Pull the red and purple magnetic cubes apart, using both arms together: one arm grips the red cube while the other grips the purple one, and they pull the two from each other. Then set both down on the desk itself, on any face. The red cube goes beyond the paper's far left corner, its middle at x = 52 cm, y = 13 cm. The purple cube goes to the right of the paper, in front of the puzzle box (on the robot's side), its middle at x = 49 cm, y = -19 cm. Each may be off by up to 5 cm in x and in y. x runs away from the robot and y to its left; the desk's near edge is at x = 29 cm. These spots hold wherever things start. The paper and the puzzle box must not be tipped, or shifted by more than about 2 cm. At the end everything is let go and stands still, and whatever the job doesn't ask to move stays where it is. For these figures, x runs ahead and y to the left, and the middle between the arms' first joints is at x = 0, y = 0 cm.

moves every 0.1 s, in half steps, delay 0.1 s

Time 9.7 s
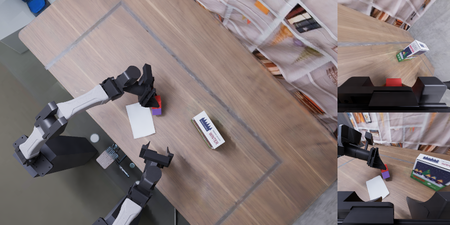C584 R491827254520545587596507474073 L489838296587545478512439422038

R474548561516464491500 L483454483463502485490
R474540554516464493500 L482460486465502486490
R478528549516468493500 L483458489468502487490
R482520546516470493500 L485464490470502488490
R486516542514474493500 L483470489474502490490
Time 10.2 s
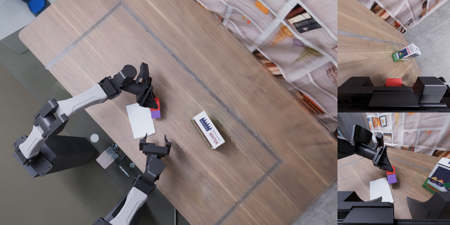C584 R488835263505536593600506493073 L488837294589536472511423437038

R486512535511478494500 L484474491478504491490
R488512530511480494500 L484478491480504492490
R488516525509482495500 L485480494481504493490
R489522523506482496500 L483488495479504494490
R489524522505482498500 L481494494478504496490
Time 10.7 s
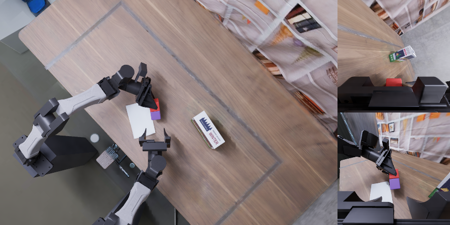C584 R487835269496529596600503503073 L488835292591530470509417445038

R489524522505484498500 L481498494477502497490
R490522513503488499500 L483502495481504499490
R493520508501490498500 L483504495486504499490
R494520504500494500500 L484502498489504500490
R495520502 L484500498494504500490
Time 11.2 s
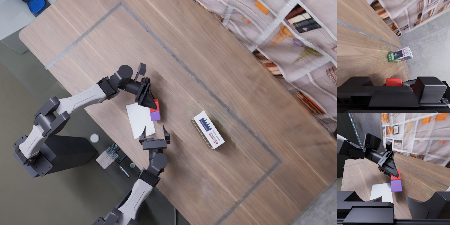C584 R486835271491526596600501509073 L488835292591526468508413452038

R495524502 L483500500494504500490
R496526500 L483502500496504500490
R496524500 L485502500
R496514499 L490500498
R498504499 L497496497
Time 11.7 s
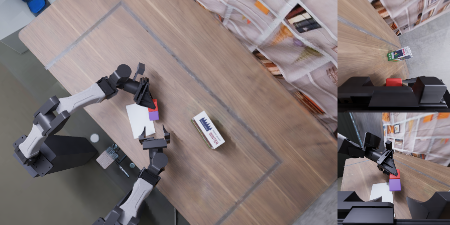C584 R486837271490527596600502510073 L486836292591525467508412454038

L500496496
L501496498
L501496498
L501496498
L501496498
L501496498
L501496498
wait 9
R497504529498496499500
R493508560498492499500
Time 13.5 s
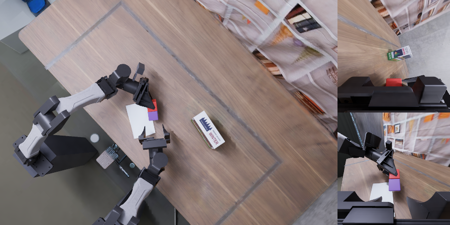C584 R486838272490527596599501510073 L485836292591525466507411454038

R494508564498492499500
R490514558497494503500
R491522544492496503500
R496526533491498505500
R496526522490500504500 L501496503
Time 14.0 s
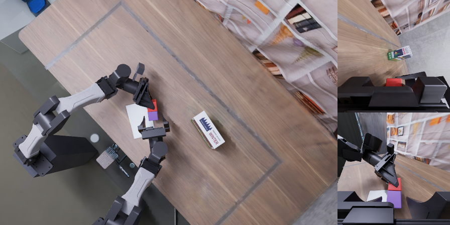C584 R485838285485523596599498516073 L485836292590525466508411455038

R496522509489502506500 L501496503
R499518504491502505500 L501496503
R502516501491504505500 L502496501
R502516501491504505500 L502496501
R503516499491504505500 L502496501
R502516501491504505500 L501496503
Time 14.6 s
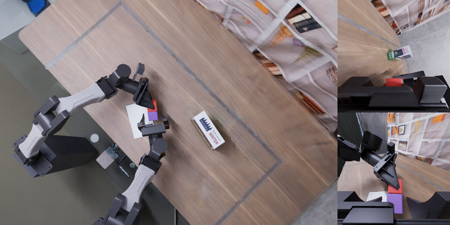C584 R484838286484524596599499517073 L485836292590525466508411455038

R500514500492502503460 L501496503
R500512500494502504460 L501496503
R501506498497502503460 L502496501
R501502498497502501460 L502496501
R500500500499502502462
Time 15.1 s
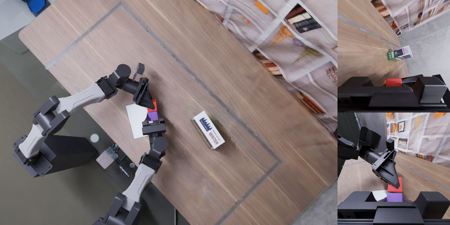C584 R484840286484527595599501516038 L485836292590525466508411455038

R500500500500502500462
R502496501502500501462
R502498494 L500492511
R503498488 L499484519
R504500480 L498474527
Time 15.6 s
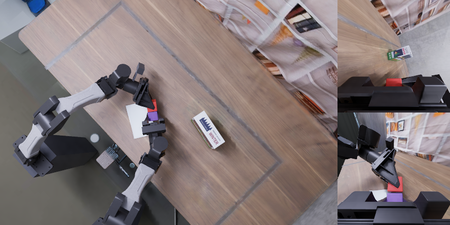C584 R484841286485528595599501516038 L485836292590526466508411455038

R501500477 L497466535
R500500472 L495470539
R504494474 L492478531
R506482479505500498490 L493486519
R507476481508498497490 L492490510496506500490
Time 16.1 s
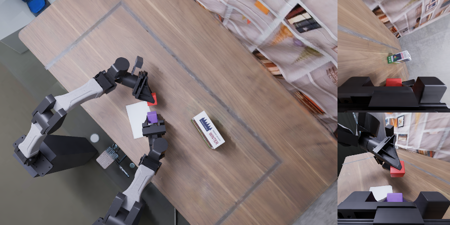C584 R484845283485531594599504515038 L485830299592526469509412453038

R505470483509498495490 L493492506496506500490
R505470483510498496490 L493494508496506500490
R505466483511498494490 L493492512496506500490
R505460487513496494490 L494494510496506499490
R506454491514496493490 L495500507496506499490
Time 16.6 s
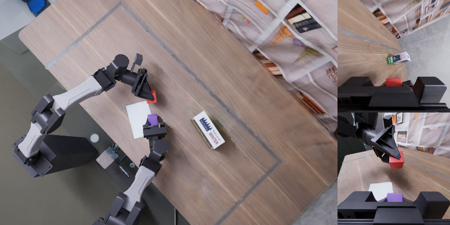C584 R484848280485533593599506514038 L485827301592525469508412453038

R506450496514496491490 L494510500496506500490
R504448495514496491490 L494512498496506500490
R504448495516496491490 L495510496496506500490
R504450495514496493490 L496510499496506500490
R504452500514496493490 L496512499496506500490
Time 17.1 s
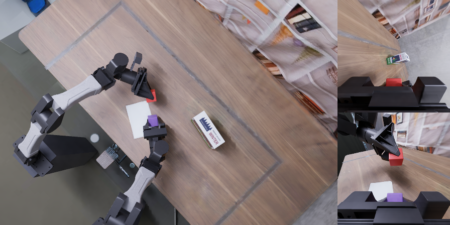C584 R484847279485532593599506514038 L485827301591525468508412453038

R505464504511496494490 L497512501
R501482503507498494490 L499518502
L500522500
R497510497 L500524500
R499508497 L501522498
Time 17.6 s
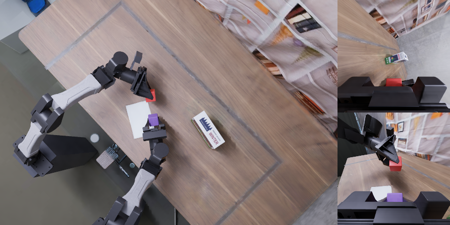C584 R485841280485527595599501515038 L484825301591524466506412453038

R498506499 L501514498
L500506500
hold
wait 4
R517498483495504502490 L488500508513500501490
R533492466492508503490 L476500518523500503490
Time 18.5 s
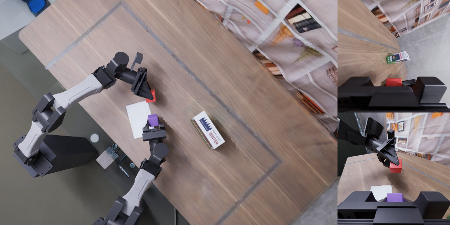C584 R485841280485527595599501516038 L484828301591525466507411454038

R551486447486514503490 L461502528535498505490
R563482433481518503490 L454494535545496505490
R551488443483514504490 L460482531542496504490
R548498439478514506490 L462472526547498501490
R546512434473516509490 L461470523549498500490
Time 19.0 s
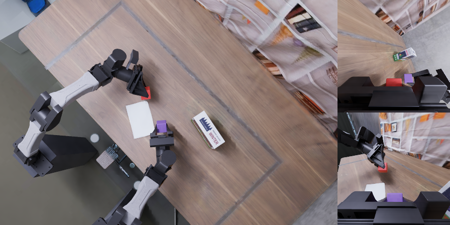C584 R496835271494530595600500507038 L478833306589534470509422438038

R539518440472516510490 L467474519542498502490
R547510437473520509490 L463482522546496503490
R554502435471522508490 L464486526552496504490
R544498449476518506490 L468486520542496504490
R550492451475522503490 L470484522546496503490
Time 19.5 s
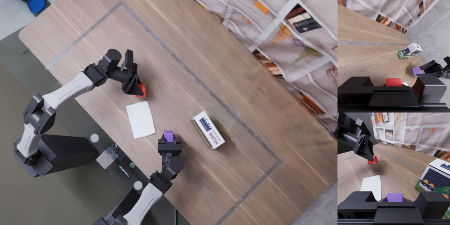C584 R503837261500542591600504498038 L473834308588541477509438422038

R552490450473524502490 L469486524552496504490
R552494450471528503490 L466490525559494504490
R553496448468532505490 L472490528566496502490
R544504453468534505490 L483488528569496500490
R537510456465534506490 L492486531572498498490
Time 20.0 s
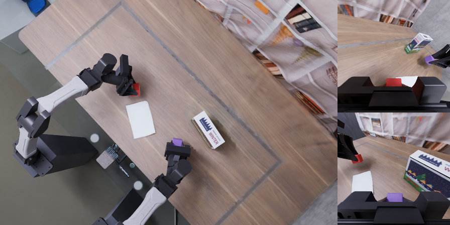C584 R512837253514556582598503481038 L465840311585552490512463408038

R527514465467532506490 L502484527571498496490
R519516473469532507490 L510478523569498495490
R512540481477524508490 L511492522555498492490
R503568486484518509490 L512504524540496490490
R497584490487512510490 L511510526529496488490
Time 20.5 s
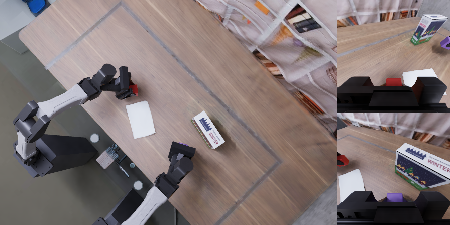C584 R517837249525564572595498468038 L464847311583556503510490401038

R495600491487508510490 L512518524522496489490
R494596493489508511490 L512524518516496491490
R498580499494506509490 L506536513510496496490
R500558504498506506490 L501534507508496497490
R502544505499506504490 L501526507508496497490
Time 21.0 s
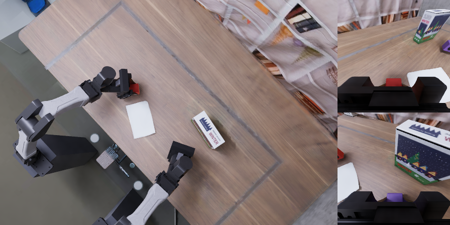C584 R516849247524569569594500467038 L465851313585553506510496401038

R502536505499506504490 L503512508508496497490
R499534502498506506490 L503506508507496499490
R497536501496506505536 L500506504507496499536
R496538499495506507536 L500506504505496498536
R494538498494506509535 L500506504504496500535
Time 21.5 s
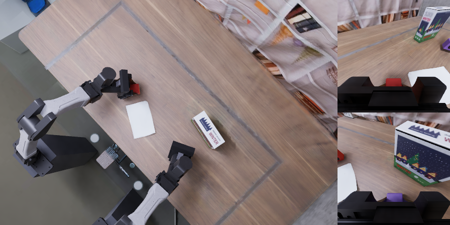C584 R517849248526567570594499467060 L465853313585552507510497401060

R494538498494504509514 L499508504504496500514
R493534497494504509500 L497508501
R494522498496502505500 L498508499
R498506499
R500474500 L503474499
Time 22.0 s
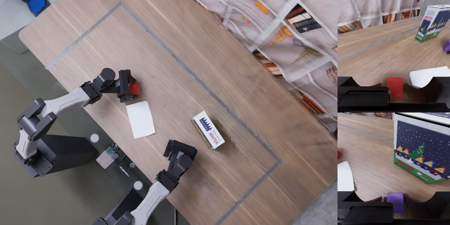C584 R516854248525569568594501465074 L465854314585551510512499401074

R501448498 L503450497
R497410490 L493410497
R496370483 L482372497
R488342454 L452340496
R492366460507500494500 L462354502505502493500
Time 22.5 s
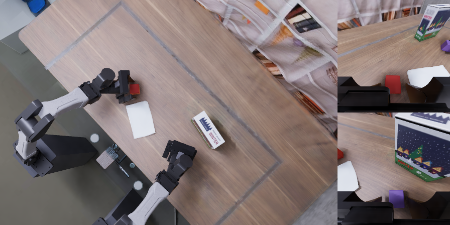C584 R514845246524571567594502465074 L462847312584554509512497401074

R478382435 L436366498505502493500
R482436443 L445424493
R479474449493498506500 L455462484492504503500
R481492467493496506500 L473482481491506505500
R482498476493494506500 L481488477492506503500
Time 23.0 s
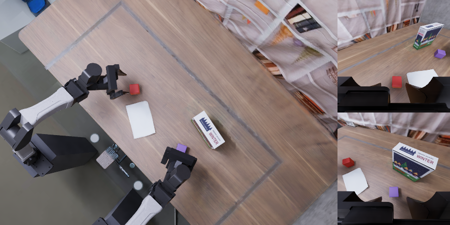C584 R514831241528567568593500462074 L457832315586550513514502401074

R485492479497494503500 L485484479493506501500
R488488482497494501500 L487480480494506500500
R491486486 L489478485496506500500
R495482491 L493478491
R499488497 L494482498
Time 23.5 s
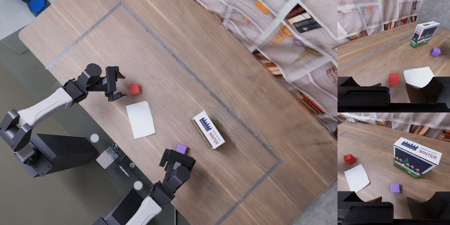C584 R512831238525570567593501464074 L455831312585552509511499401074

R500494500 L499490504
L500496504
L502496505
L504496506
L504496506
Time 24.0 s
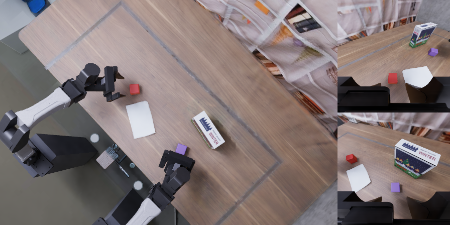C584 R511830238525570567594501465074 L454830312585552508511498401074

L504496506
L504496506
L505496504
L503496503
L503496503
L503498503
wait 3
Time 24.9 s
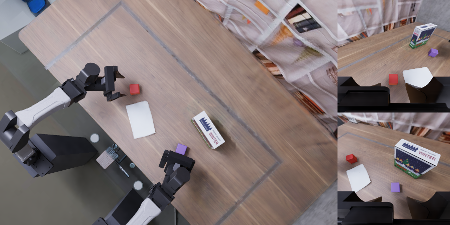C584 R511830238525570567594501465074 L454829312585552508511499401074

hold
hold
hold
hold
hold
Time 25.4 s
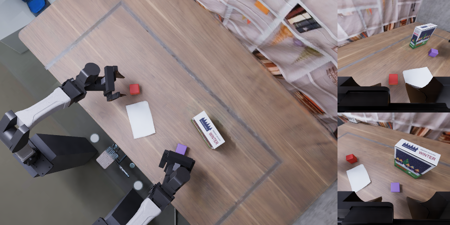C584 R511830238525570567594501465074 L454829312585552508511499401074

hold
hold
hold
hold
hold
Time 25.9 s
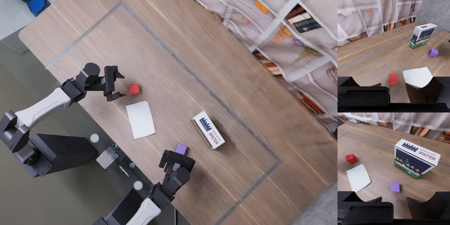C584 R511830238525570567594501465074 L454829312585552508511499401074

hold
hold
hold
hold
hold
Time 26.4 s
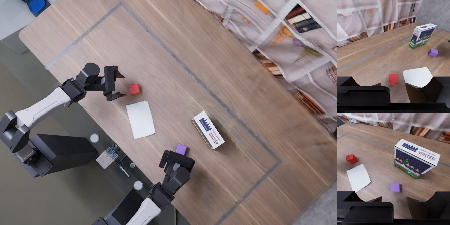C584 R511830238525570568594501465074 L454829312585552508511499401074

done
